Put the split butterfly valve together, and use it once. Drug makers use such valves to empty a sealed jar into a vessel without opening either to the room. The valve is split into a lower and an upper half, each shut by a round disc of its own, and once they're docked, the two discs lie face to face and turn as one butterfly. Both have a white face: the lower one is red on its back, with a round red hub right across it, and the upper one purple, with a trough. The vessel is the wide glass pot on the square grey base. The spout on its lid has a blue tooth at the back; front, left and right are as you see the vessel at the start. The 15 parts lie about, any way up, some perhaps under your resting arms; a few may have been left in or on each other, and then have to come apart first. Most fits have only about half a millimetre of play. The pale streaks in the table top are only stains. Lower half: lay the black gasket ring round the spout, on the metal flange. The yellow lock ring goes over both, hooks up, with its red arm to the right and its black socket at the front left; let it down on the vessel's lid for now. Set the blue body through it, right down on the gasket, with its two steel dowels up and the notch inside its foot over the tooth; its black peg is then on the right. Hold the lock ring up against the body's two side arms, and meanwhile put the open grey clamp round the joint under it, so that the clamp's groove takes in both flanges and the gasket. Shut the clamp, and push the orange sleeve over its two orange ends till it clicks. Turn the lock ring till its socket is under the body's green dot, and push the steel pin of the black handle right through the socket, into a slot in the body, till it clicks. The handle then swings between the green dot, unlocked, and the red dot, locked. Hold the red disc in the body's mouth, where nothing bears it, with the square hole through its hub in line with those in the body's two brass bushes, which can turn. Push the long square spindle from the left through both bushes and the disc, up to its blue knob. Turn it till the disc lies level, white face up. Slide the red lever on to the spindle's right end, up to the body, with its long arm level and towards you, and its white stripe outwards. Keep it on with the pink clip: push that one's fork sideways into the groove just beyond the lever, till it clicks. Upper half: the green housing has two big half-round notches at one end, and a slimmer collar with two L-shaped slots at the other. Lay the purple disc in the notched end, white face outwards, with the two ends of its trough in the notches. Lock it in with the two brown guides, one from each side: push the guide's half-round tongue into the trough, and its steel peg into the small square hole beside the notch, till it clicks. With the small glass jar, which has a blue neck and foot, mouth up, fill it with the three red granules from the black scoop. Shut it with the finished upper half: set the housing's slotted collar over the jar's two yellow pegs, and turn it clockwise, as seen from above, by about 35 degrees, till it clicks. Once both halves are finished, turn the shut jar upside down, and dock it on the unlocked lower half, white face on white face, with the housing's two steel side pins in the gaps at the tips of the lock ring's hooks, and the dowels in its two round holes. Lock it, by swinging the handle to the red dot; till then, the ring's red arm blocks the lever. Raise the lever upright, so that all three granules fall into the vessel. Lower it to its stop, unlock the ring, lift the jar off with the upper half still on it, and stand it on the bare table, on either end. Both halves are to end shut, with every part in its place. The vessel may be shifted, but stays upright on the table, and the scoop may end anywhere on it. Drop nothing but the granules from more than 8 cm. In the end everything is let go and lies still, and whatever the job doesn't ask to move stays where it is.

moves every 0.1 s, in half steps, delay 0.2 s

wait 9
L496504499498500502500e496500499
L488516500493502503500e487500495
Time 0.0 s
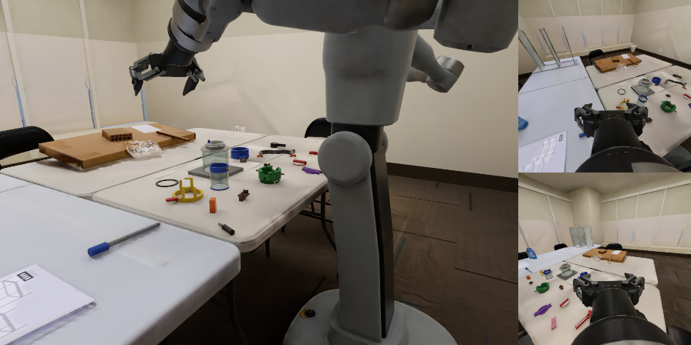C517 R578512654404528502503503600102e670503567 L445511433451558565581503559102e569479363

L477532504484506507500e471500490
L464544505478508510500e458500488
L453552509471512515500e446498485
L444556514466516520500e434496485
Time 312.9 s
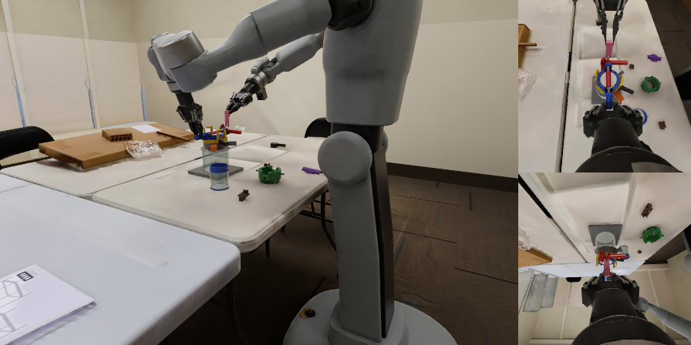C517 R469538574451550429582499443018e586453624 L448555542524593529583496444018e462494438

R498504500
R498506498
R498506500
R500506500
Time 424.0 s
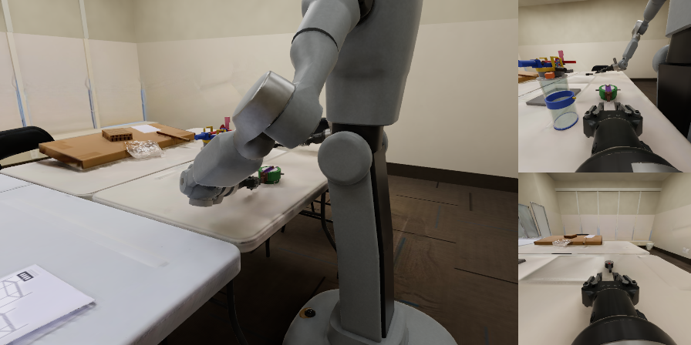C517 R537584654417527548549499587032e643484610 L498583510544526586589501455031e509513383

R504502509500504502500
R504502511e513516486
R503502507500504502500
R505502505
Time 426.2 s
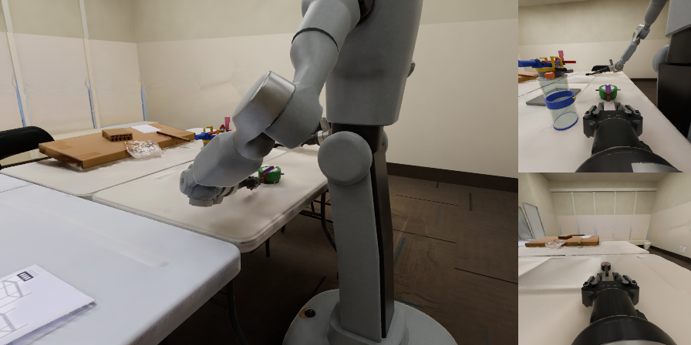C517 R531587662418527550552501585032e644494605 L498583510544526586589501455031e509513383

R486504508e503524486
R486504508e505524485
R497502506500500502468
R500502502500498500468
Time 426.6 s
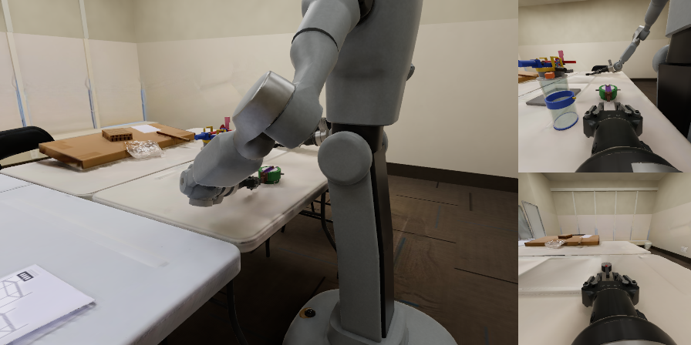C517 R528587663417527550552501586032e643496604 L498583510544526586589501455031e509513383

R502502500500500500479
R502502500500500500491
R500502500500500500490
R500502500500500500490
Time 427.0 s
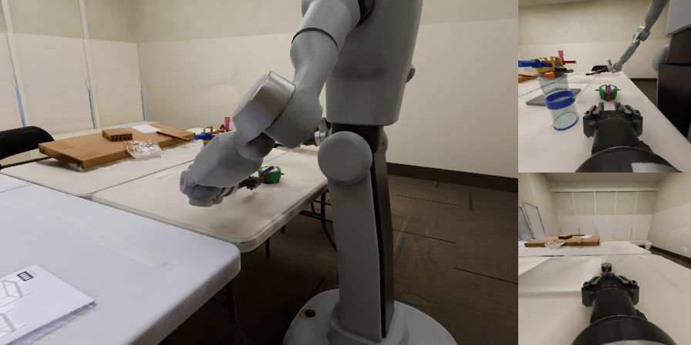C517 R528587663417526550552501586010e644498603 L498583510544526586589501455031e509513383

hold
hold
hold
hold
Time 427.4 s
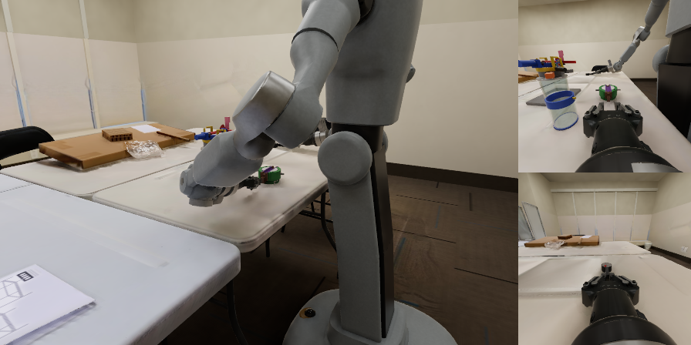C517 R528587663417526550552501586010e644497604 L498583510544526586589501455031e509513383

R500470500
R500440500
R512436478
R526454450
R527480446
R515488442
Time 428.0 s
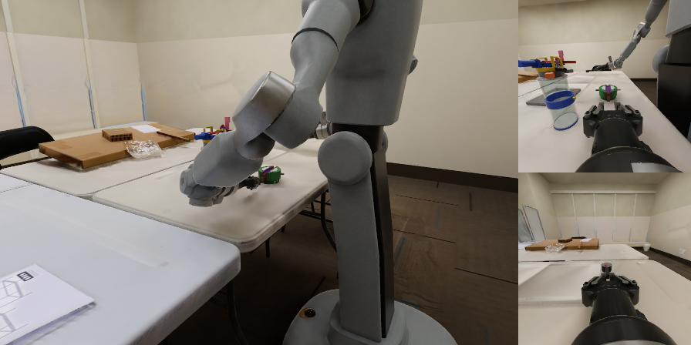C517 R530578662418526551552500585010e646489606 L498583510544526586589501455031e509513383

R511490433500496500490
R508494418e516486493
R506498448e516494491
R498494449498492502490
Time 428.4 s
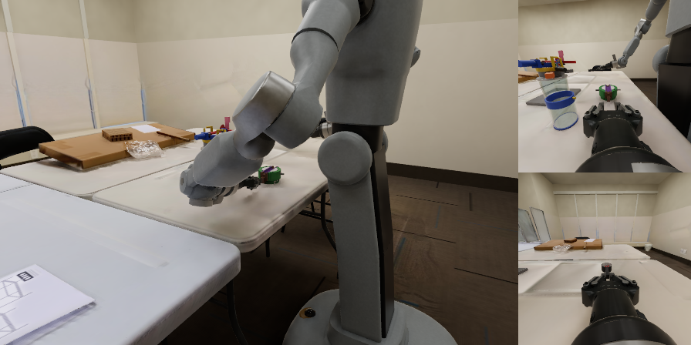C517 R534575650417526549551500586010e649482607 L498583510544526586589501455031e509513383

R494492438500486500490
R494492426498484500490
R497494453498490500490
R493494454500486500490
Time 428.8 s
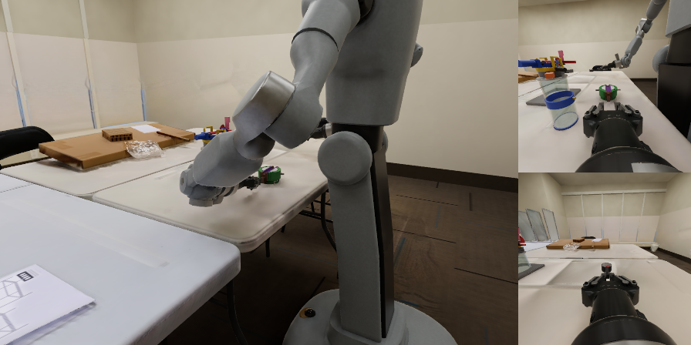C517 R533574637414526543545500589010e650480606 L498583510544526586589501455031e509513383

R490490439500478500490e507492495
R488492424498474500490e509492496
R494494458500486500490
R490494457500488500490
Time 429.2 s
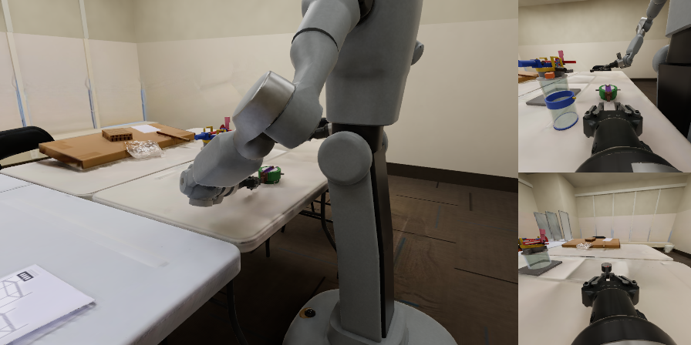C517 R532573625409527531533501594010e651478606 L498583510544526586589501455031e509513383

R483492440500482502490
R480490425500476502490
R487494453500484500490
R483492452500484500490
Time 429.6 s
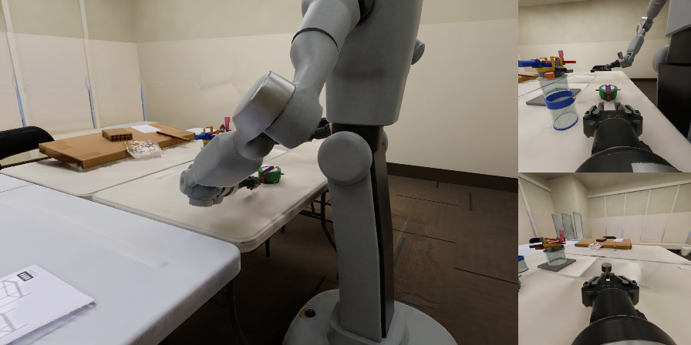C517 R529572614406526520521501598010e652478606 L498583510544526586589501455031e509513383

R479490439500480500490
R475488428498478502490
R483490454500486502490
R481490453500486500490
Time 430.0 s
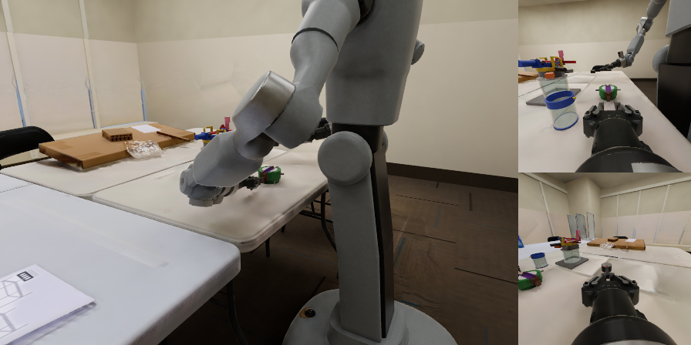C517 R526571603404527507508501600010e651478606 L498583510544526586589501455031e509513383

R477492439500482500490
R471486427500478502490e506520489
R481490451498486502490
R480488455498488502490
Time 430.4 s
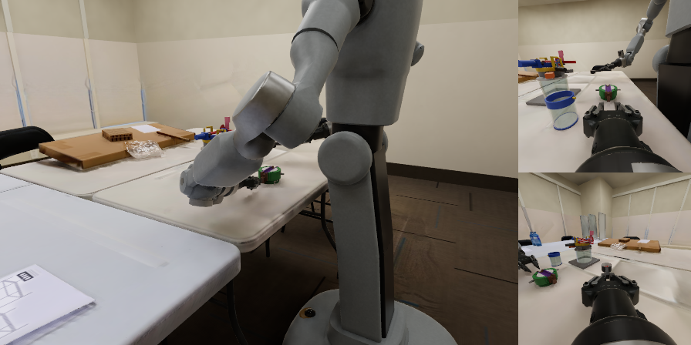C517 R523570591404527495495500600010e651480605 L498583510544526586589501455031e509513383

R475492440500482500490
R467486430500478502490
R476486455500486502490
R478488455500486502490
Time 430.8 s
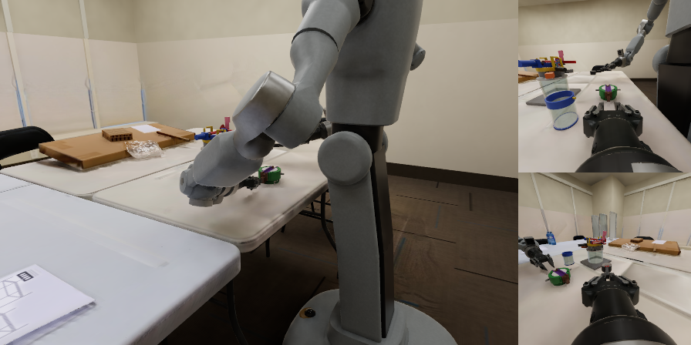C517 R519570580405527483483501599010e652484604 L498583510544526586589501455031e509513383

R473490440500482502490
R464486432500480502490
R476488455500486502490
R474486456500486502490
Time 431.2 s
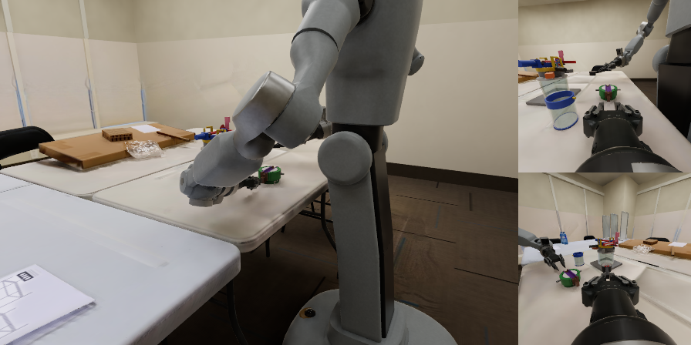C517 R514569569408527472471501596010e651489603 L498583510544526586589501455031e509513383

R470490443498480500490
R462484433498478502490
R474486458499486504490
R474488458500484502490e475526503
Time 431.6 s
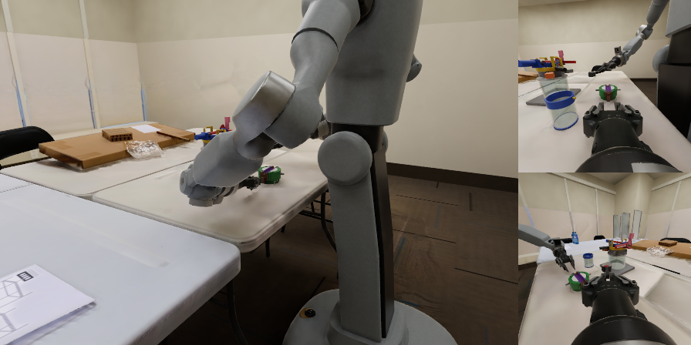C517 R509567558412527460459501591010e648495601 L498583510544526586589501455031e509513383

R468492445500478500490e464534505
R457484439502476502490
R471490460500486502490
R469490461500484502490
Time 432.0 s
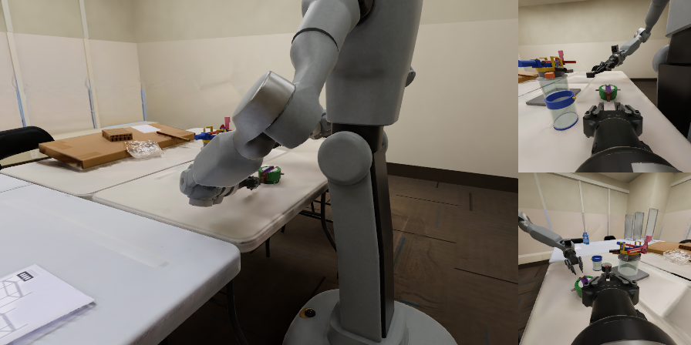C517 R504566547419527448447501585010e642502601 L498583510544526586589501455031e509513383

R465494448500476500490
R453484446500476502490
R451488450500480502490
R449490447500482502490
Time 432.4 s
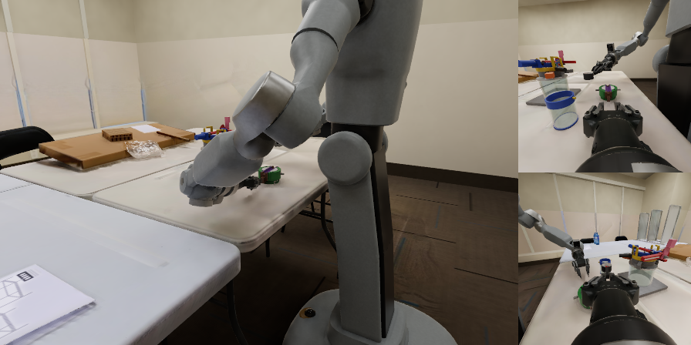C517 R497564537427527437435502576010e634511600 L498583510544526586589501455031e509513383

R449490449500482502490e426532502
R445488459500490502490e430526503
R445492471
R452494474500498500490
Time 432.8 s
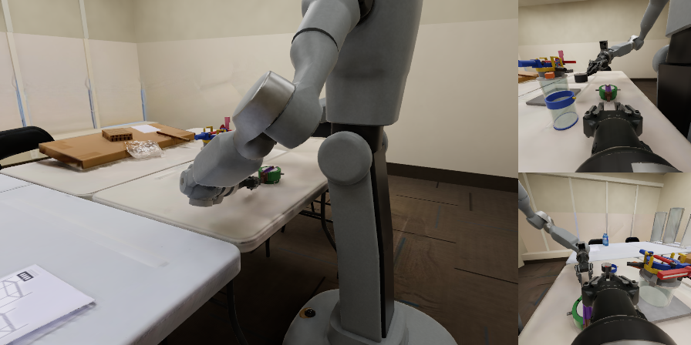C517 R488563527435526428426501567010e621519599 L498583510544526586589501455031e509513383

R461494480
R472494486
R477500493
R480506500
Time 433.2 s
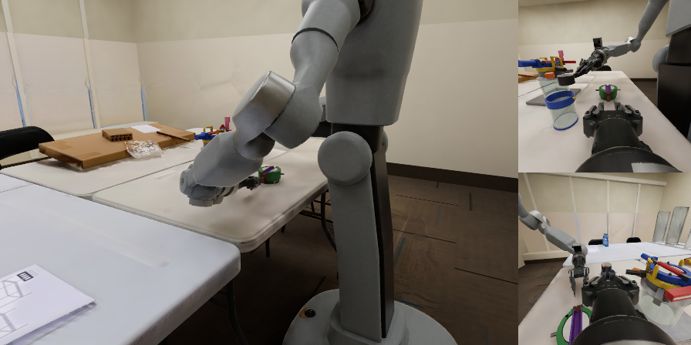C517 R479562522436526427425501566010e612523598 L498583510544526586589501455031e509513383

R481506502
R485506501
R485504501
R487504502
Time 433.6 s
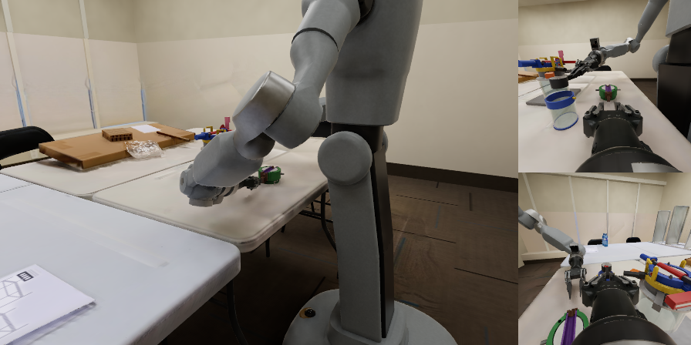C517 R475563522436526428425501566010e608524597 L498583510544526586589501455031e509513383

R485502501
R490500500
R496498499
hold
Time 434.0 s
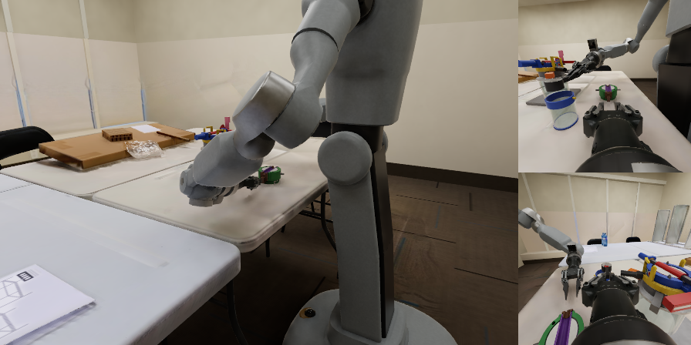C517 R472564522436527428425502566010e606525596 L498583510544526586589501455031e509513383

hold
hold
hold
hold
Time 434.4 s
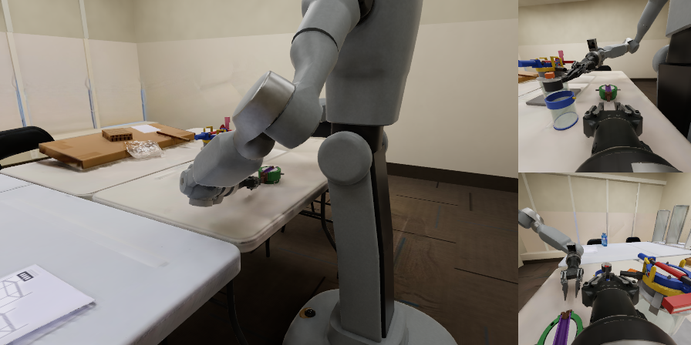C517 R472564522436526428425501566010e606525596 L498583510544526586589501455031e509513383

hold
R498506500507498507490
R498514498512498512490
R498512502517500520490
R498502500522500525490
R500498500525500527490
R500494498525500529490
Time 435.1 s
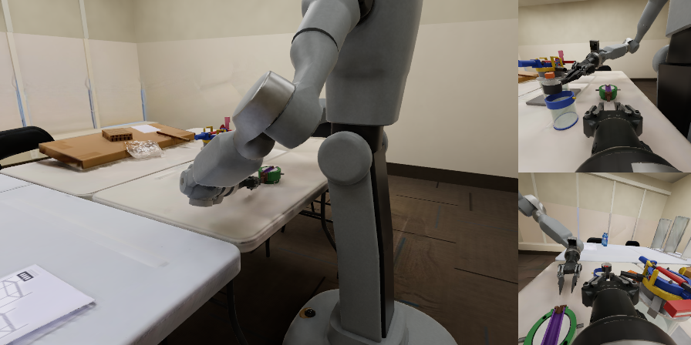C517 R471566522434526430425485565010e606525596 L498583510544526586589501455031e509513383

R502496498523500529490
R502498498523500529490
R502498500523500527490
R502498498523500527490e509492508
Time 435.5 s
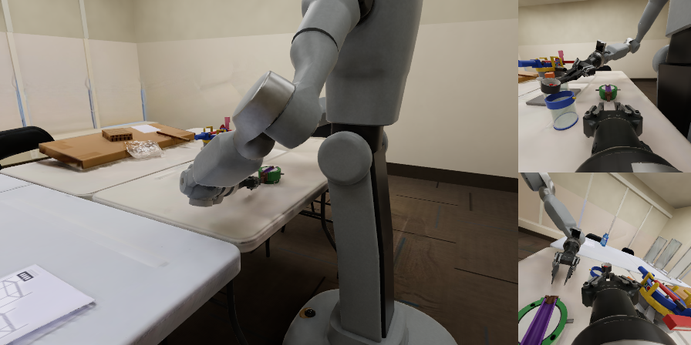C517 R471565523429524434431457559010e608525597 L498583510544526586589501455031e509513383

R502498498521502527490e509492508
R505500497522500525490
R505500497522500525490
R504500499521500527490
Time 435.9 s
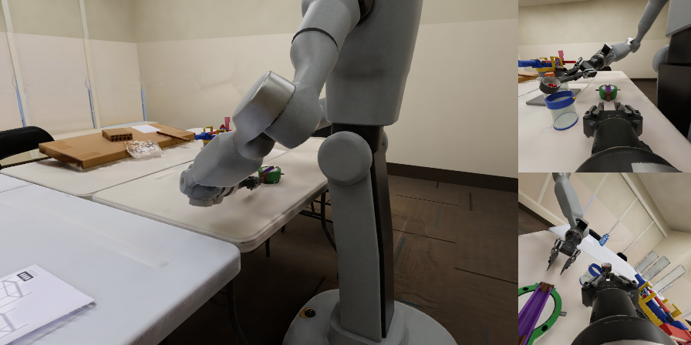C517 R471565523424520439443434549010e610524597 L498583510544526586589501455031e509513383

R505502497520500524490
R502504498522502525490
R502504498522502525490
R502504498520500524490
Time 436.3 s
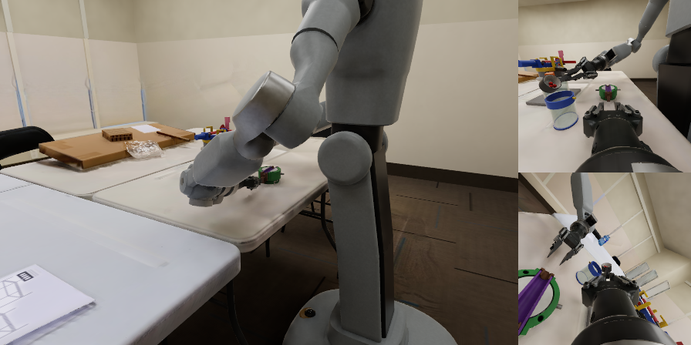C517 R471565523420515441457417536010e612524596 L498583510544526586589501455031e509513383

R502504500518500522490
R502506498517502520490
R502504498517502520490
R503504496517500520490e493500503
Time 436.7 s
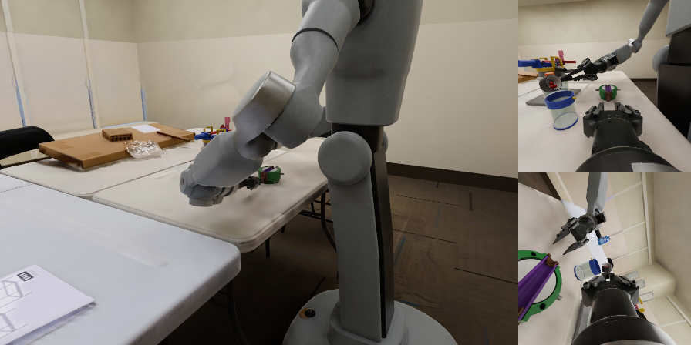C517 R471565523418510443473406522010e612525595 L498583510544526586589501455031e509513383

R502504500517500520490e491498502
R502504500517500520490
R500504502517502520490
R500504498517502520490
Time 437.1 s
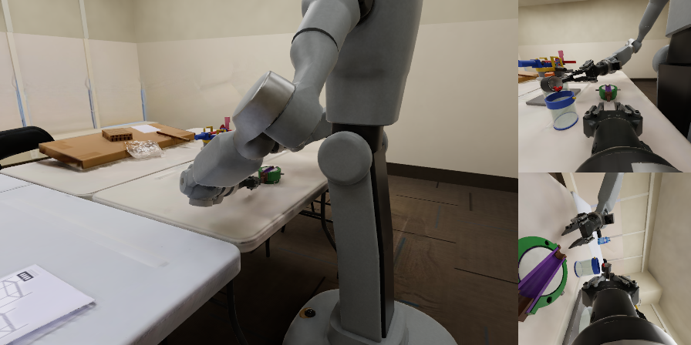C517 R472566522417505444488401510010e612525595 L498583510544526586589501455031e509513383

R502504498517502520490
R502504498515500519490
R502502498515500519490
R502502498517502520490
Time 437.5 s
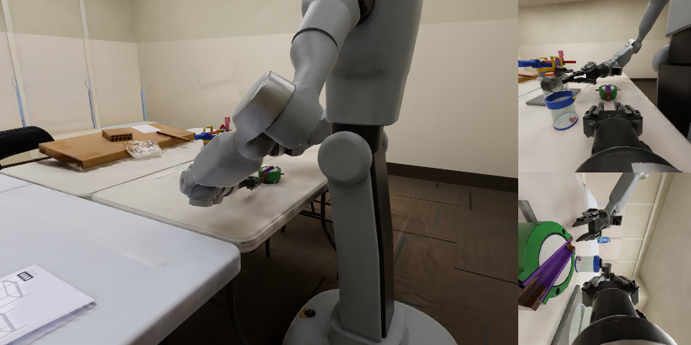C517 R472566522417499444503400497010e611526594 L498583510544526586589501455031e509513383

R500500498518502522490
R502500498516500522490e485500503
R502502498517500520490e485498505
R500502500519500520490
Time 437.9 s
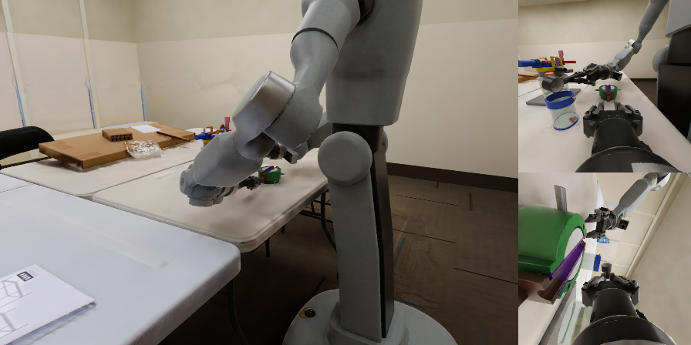C517 R472566522417494444518403485010e610527594 L498583510544526586589501455031e509513383

R500500500508500512490
hold
hold
hold
